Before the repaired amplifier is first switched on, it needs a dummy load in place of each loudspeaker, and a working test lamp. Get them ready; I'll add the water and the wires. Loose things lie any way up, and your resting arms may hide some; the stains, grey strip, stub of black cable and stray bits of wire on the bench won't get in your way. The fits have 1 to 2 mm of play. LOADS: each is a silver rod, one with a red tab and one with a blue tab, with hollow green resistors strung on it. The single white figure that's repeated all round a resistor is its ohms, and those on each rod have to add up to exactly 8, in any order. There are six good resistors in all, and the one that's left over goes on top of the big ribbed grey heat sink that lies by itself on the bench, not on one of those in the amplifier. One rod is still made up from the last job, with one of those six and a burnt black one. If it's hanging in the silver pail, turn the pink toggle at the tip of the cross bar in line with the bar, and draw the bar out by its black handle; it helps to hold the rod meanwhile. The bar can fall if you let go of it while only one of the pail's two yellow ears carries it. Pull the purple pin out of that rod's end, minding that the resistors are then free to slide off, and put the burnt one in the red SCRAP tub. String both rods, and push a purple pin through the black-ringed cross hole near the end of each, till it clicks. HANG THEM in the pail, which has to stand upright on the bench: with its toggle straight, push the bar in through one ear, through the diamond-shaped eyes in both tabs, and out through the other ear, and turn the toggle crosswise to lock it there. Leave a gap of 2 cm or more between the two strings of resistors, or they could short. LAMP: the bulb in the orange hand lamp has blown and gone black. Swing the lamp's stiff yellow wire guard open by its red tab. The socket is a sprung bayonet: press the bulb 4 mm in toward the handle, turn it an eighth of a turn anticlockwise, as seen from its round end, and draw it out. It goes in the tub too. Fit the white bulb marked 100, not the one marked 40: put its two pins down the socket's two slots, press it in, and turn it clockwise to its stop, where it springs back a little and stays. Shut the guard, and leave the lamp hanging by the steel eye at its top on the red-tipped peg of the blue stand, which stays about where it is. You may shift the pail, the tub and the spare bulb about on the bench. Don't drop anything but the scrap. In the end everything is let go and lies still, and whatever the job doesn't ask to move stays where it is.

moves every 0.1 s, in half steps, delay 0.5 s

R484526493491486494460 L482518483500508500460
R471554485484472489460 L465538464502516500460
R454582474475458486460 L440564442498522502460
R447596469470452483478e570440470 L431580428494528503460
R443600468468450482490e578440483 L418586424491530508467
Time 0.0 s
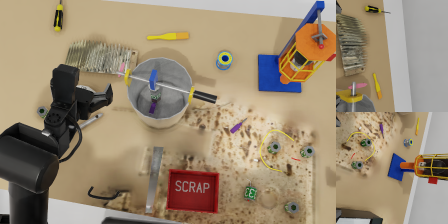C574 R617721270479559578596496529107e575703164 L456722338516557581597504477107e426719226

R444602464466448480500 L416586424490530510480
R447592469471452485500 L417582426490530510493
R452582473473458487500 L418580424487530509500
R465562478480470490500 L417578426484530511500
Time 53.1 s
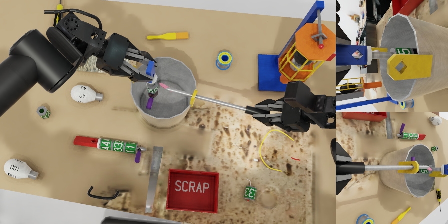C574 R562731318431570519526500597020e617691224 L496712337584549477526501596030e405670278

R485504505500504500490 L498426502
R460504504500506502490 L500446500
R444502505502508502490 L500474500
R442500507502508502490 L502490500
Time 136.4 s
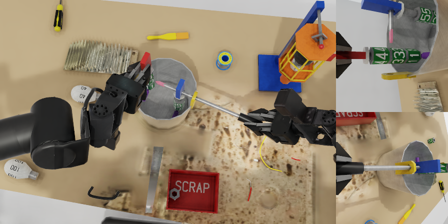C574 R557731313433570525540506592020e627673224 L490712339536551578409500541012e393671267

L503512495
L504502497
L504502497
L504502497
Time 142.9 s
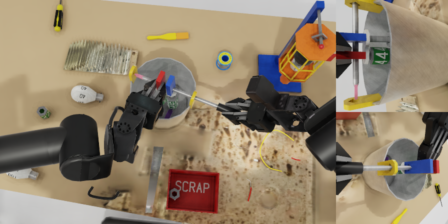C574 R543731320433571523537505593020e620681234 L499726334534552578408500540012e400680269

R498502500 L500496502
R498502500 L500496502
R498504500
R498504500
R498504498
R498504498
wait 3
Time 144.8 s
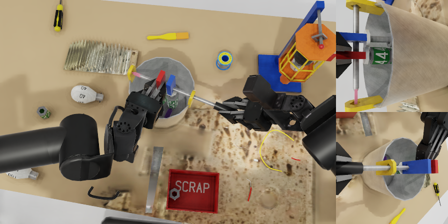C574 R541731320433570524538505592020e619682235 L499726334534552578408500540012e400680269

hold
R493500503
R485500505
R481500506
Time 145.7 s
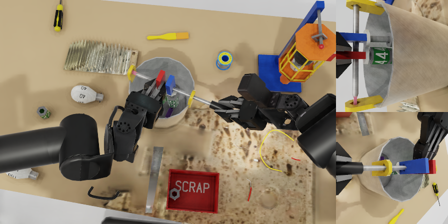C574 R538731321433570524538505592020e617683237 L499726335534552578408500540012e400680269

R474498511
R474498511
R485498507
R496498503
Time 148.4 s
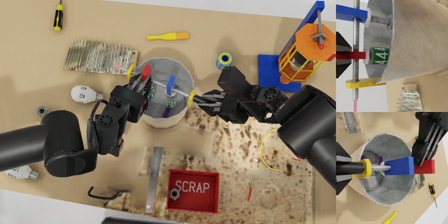C574 R528731325433570524539505592020e611687244 L490725338534552578408500540013e394676265

L499506496
L499508494
L499508494
L501508494
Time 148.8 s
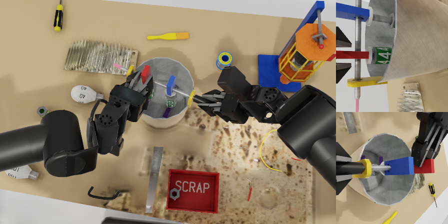C574 R528731325433570524539505592020e611687244 L490725339534551579408500539024e394676265

L501508494
L501508494
L501508494
L501508494
L501508496
L501506496
L500504498
L500504498
L500504498
L500504498
L500504498
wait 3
L487482474
L475464446
L474452448486492490475
L474450460472482481475
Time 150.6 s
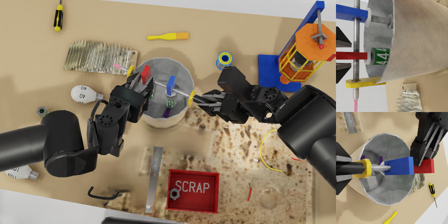C574 R528731325433570524539505592020e611687244 L490725338534552578408500539024e393676265

L478450490465472478487
L481460508457468478500
L482468524457464480500
L481472528458460484500
L481482526457458488500
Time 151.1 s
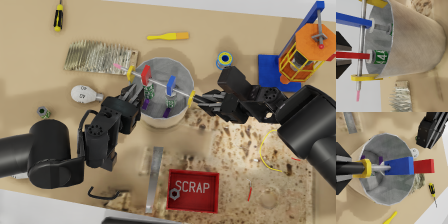C574 R528731325433570524539505592020e611687244 L485720328533558575406508535007e389672261

L479484530457456490500
L479490530456456492500
L480494532456456496500
L478500535459452500500
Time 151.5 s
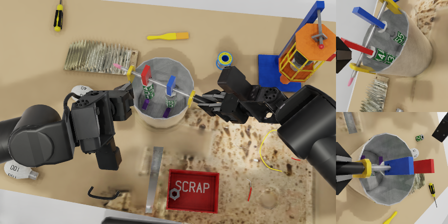C574 R528731325433570524539505592020e611687244 L481715328525577559404529503000e389669263

L478502535461452499500
L478510535464450501500
L477514539464446505500
L481520536471450508500
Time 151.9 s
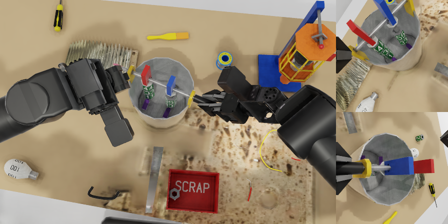C574 R528731325433570524539505592020e611687244 L476714332515593535412528462000e395669270

L481524536478452510500e541480533
L485524527487462509500e530472527
L486516525496474509500
L492508514499488506500
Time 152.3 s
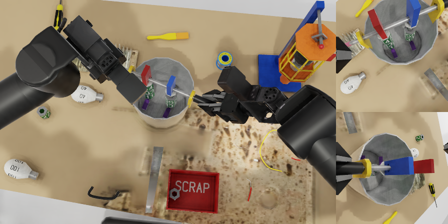C574 R528731325433570524539505592020e611687244 L471716338505600509432510427000e404670277

L497500507
L499496504
L499496504
L499496504
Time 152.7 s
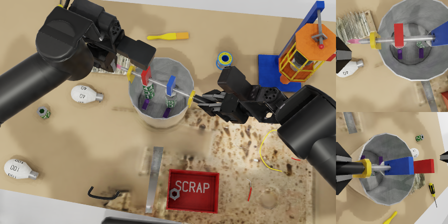C574 R528731325433570524539505592020e611687244 L468722344499600494458494409000e412668283

L498498502
hold
hold
L500520500
L500542500
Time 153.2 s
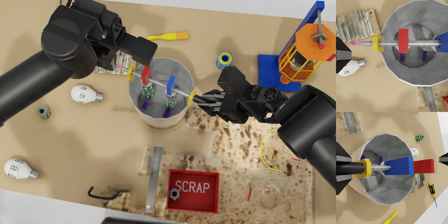C574 R528731325433570524539505592020e611687244 L467722345497600494461493408000e413668284

L502550500
L505544503e509498506
L509526515e515486513
L507506525
L512498528
L514500528
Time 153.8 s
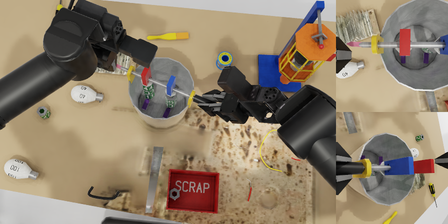C574 R528731325433570524539505592020e611687244 L467726345497600495461494408000e414669284

L517502523
L518500519
L521500512e523482512
L520500508e518480511
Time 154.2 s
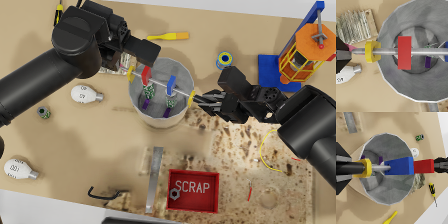C574 R528731325433570524539505592020e611687243 L469732349497600494461493408000e418668286

L500480510
L489462508
L491452508
L499452506
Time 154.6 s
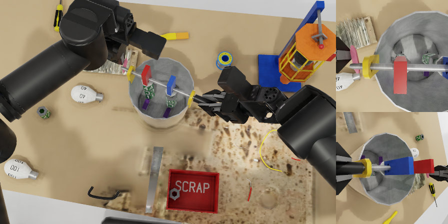C574 R528731325433570524539505592020e611687243 L472732353497600494461493408000e423667288

L503472504
L500490502e498484502
Le498488502
hold
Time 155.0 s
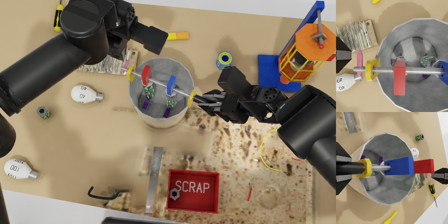C574 R528731325433570524539505592020e611687243 L472727354497600494461493408000e424663290

hold
hold
R500500500500502500516
R500500500500502500516
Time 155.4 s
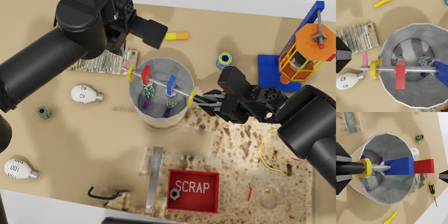C574 R528731325433570524539505592020e611687243 L473723355497600494461493408000e423660290

R502502500500500500513
R504508497
R506510497
R506510499
R506510499
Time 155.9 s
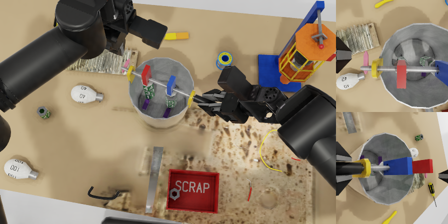C574 R528730325433570525539505592026e611687243 L472723355497600494461494408000e423660290

R506510499
R506510499
R506510499
R506508499
R504506499
R502504500
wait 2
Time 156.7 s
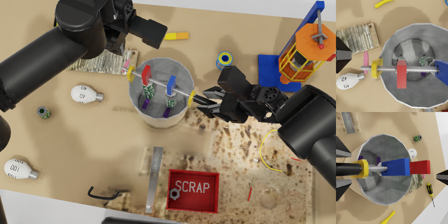C574 R527730325432569525539505592034e611687243 L472723355497600494461494408000e423660290

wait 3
R523476492 L471518485497496493540
R544454483 L439534471493492487540
R568468485508510509522 L407554459491486483540
R580498483514518520522 L401562452490484480527
R590540481515528526514 L392566447492478479515
R590558489518534529500 L394566447494478479506
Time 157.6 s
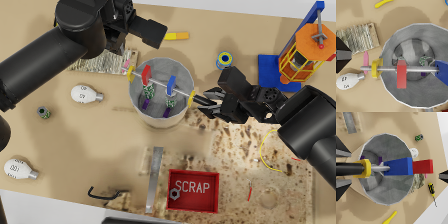C574 R529730325433570524539506592034e612686242 L472723355498600494461494408005e421660289

R594570492518540529500e501526398 L394564447496476480500
R598568500520546529500e481542410 L393564449496472480500
R593560507521550526500 L392566447499470482500
R590554513521552524500 L388568448501468484500
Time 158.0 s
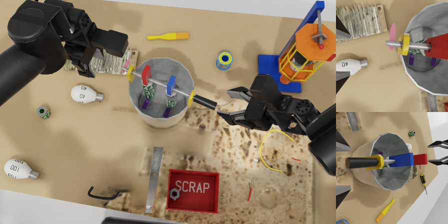C574 R542726323429560537547502588054e620683229 L453733347513599490471494405052e405664279

R582540525525552522500 L396562449501468485500
R577534532526554519500 L403556453504468489500
R571520541527554515500e406584496 L428544465503476493500
R566514548529554513500e397580518 L446534472501484496500
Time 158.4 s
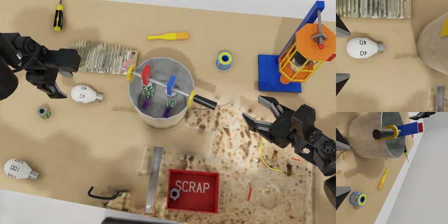C574 R561736324434535567571500570055e620688210 L432746337530595493488496401055e389667264

R557498554530550508500 L475518485502492498500
R544490557527544503500 L488510490
R529484547523532502500 L501504496
R519486537516524501500 L502502498
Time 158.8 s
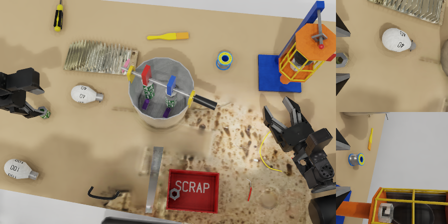C574 R578743330462512592593502538055e607702204 L412757329541591504511500401055e381667252

R512492522508514500500
R504494509
R503494504
R502494502
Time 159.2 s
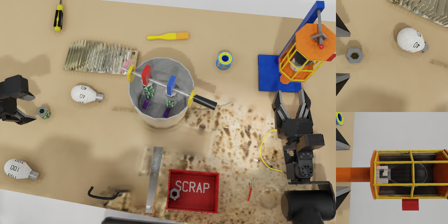C574 R589744340495491599600501505055e590714210 L407760326542591507516501401055e379666249

R500494502
R500494502
R500496502
R500496502
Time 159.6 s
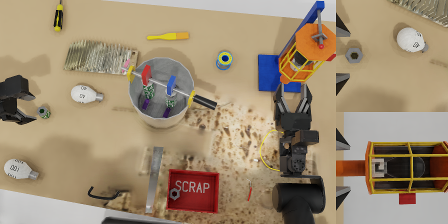C574 R591743343503486599600501497055e584716216 L407760326542591507516501401055e379666249

R500496502
R500496502
R500496502
R500494502
R500494502
R500494502
R500496502
R500496502
R501504524502498500495 L508520500500494500490
R501512547502498500495 L517540503500490500490
R502508551 L520544500498492500493
R501500547 L516538499
R502498540 L513532502
R499494537 L511530502
R500494522502500500460 L504518501500500500460
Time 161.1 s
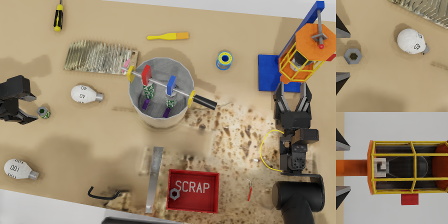C574 R591745346503486599600501498053e583716220 L409762327541591509519501402050e380667249

R500494510502500500460 L500506498500500500460
R499496504502500500462 L498500498500500500467
R498496502500500500471 L498500500500500500473
R500496502500500500471 L498500500500500500473
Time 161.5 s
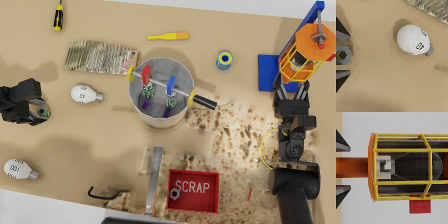C574 R591746354503486599600501498051e579715231 L412770327541591509522500402046e382671251

R500496502502500500471 L500500500500500500473
R500496502
R500496502e506498501
R500496502
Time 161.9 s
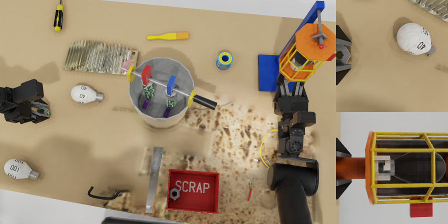C574 R591746356503486599600501497030e578714235 L413771327541591509522500402028e383672252

R500496502
R500496502
R500496502
R500496502
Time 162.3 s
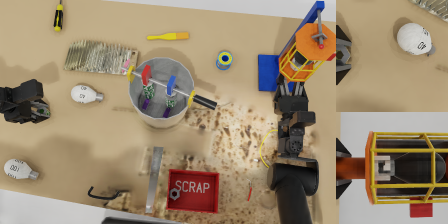C574 R591746356503485599600501497030e578714235 L412771327541591509522500402028e383672252

R500496502
R500496502
R500492500 L500468500
R502488500 L500434500
R501486496 L524418538508494500490
R501486494 L550422568514492499490
R500490490 L574432588514490497490
R499494486 L580444597512484498490
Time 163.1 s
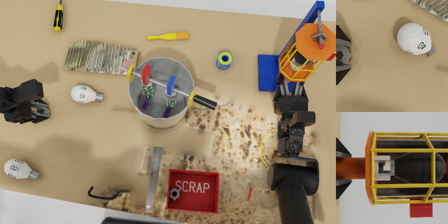C574 R591746357503486599600500497030e579714235 L413770327541591508522499402028e383672252

R498498490 L590458599507482497490
R499498496 L591468601503480495490
L593484600497476496490
Re512496500 L590496599496474499490
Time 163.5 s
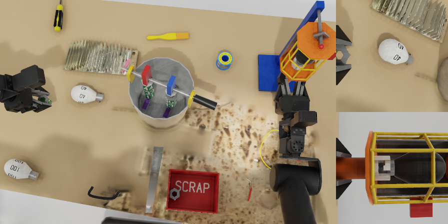C574 R591744356503486599600500497030e581714232 L419757335540591514527503404028e382668253

Re512496500 L579514583494476499490e606532573
R498494502 L564528567491478498490e609528560
R500494502 L533540534493486497490
R500494500 L508542511
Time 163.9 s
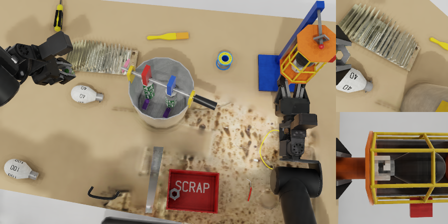C574 R591744354503486599600500497030e581715230 L434751352539590522538506408028e390671264

R500494500 L493536503
R500494500 L496528499
R500494500 L496514501500500500518
R500494500 L496508501500500500518
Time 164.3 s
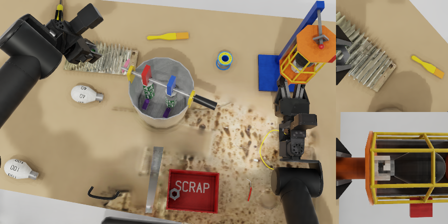C574 R591744354502486599600500498030e583714230 L451754368536590523554501416028e412677279

R500494500 L498502500500500500515
R502496500 L498502498500500500505
hold
hold
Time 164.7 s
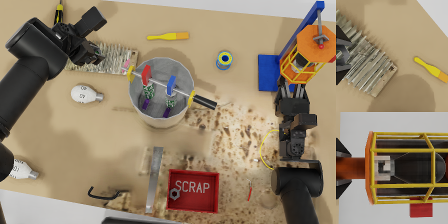C574 R591744354503486599600500497030e583714230 L452761370536591523555500417028e417680281

R500496500
R500496500
hold
R500496500
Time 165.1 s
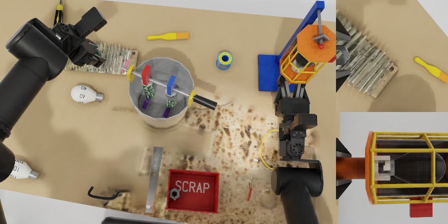C574 R591744354503486599600500497030e583714230 L452761370536590523555500417045e417680281

R500496500
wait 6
R501502494 L491472494
R502504487 L479444486
R502504479 L478438490
R501502475 L486448492
R499502474 L497472494
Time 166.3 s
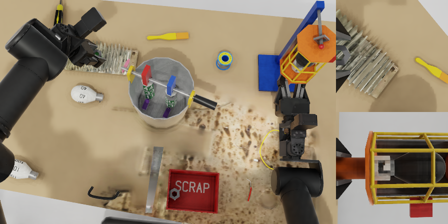C574 R591744354503485599600500497030e583714230 L452762370536590523555500417045e416680280

R499502472 L500488500
R498502460 L504496499
R496504448
R496506446
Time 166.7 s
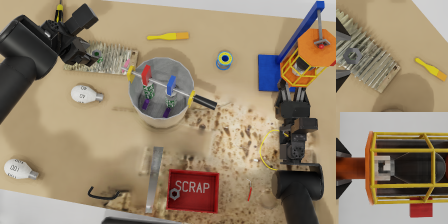C574 R591744351503485599600500497030e584714227 L448753367535591523556500417045e410677278

R496506448
R498502470
R498502490
hold
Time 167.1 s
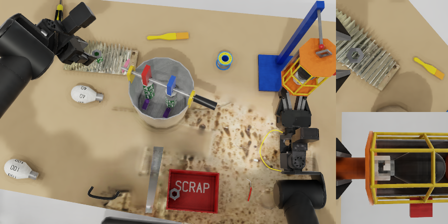C574 R591743344503485599600501497030e586715220 L447751367535591523555500417045e408676277

hold
hold
R490488500501504484490 L517466495496502489460
R481476498502508467490 L534434487494502477460
